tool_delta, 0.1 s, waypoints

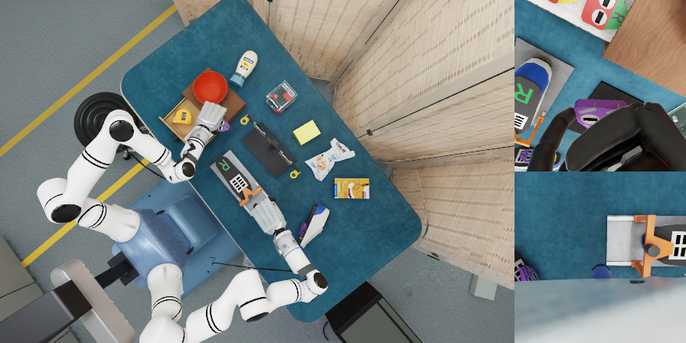R 30 1017 -108, -10 99 -12, -65 3 76, 21, tips -30 84 133, -35 120 133, -30 80 72, -46 83 66, -64 89 60. L -151 1076 223, 36 91 -21, 31 9 95, 50, tips 35 69 137, 39 133 135, 32 81 71, 49 85 65, 65 90 57. Camera 1235, -1 100 4, 100 1 0

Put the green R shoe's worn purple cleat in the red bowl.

R500500500500500500479t500499500i500499500m500500500 L525545480493499484450t500500500i500500500r500500500
